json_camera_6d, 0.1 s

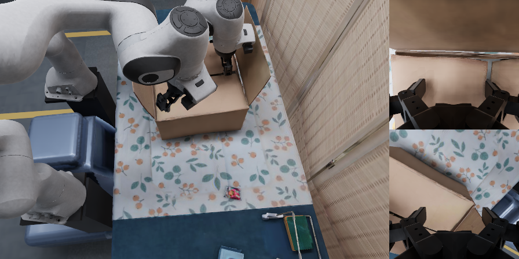R -45 -85 782, -11 33 94, -77 57 -29, 85. L 112 -256 1009, 7 19 98, 16 97 -20, 85. Camera 971, 0 -45 -89
{"right": {"position": [-0.045, -0.085, 0.782], "rotation": [0.627, 0.754, -0.195, -0.772, 0.568, -0.286], "gripper": 0.085}, "left": {"position": [0.112, -0.256, 1.009], "rotation": [0.985, -0.168, -0.037, 0.157, 0.968, -0.195], "gripper": 0.085}}

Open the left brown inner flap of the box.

{"right": {"position": [-0.045, -0.086, 0.782], "rotation": [0.768, 0.620, -0.163, -0.632, 0.692, -0.348], "gripper": 0.085}, "left": {"position": [0.107, -0.264, 0.996], "rotation": [0.986, -0.163, -0.045, 0.151, 0.968, -0.200], "gripper": 0.085}}
